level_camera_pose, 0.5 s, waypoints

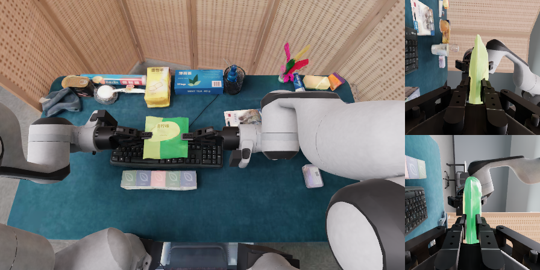R -50 628 248, -100 0 1, 0 -100 0, 13. L -172 637 256, 100 -7 0, -7 -100 0, 15. Camera 856, -1 92 38, 100 1 0
R487657312400500501500400500013 L457659314600493500493400500015

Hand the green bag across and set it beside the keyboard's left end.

R488657312400500501500400500060 L457659314600493500493400500000
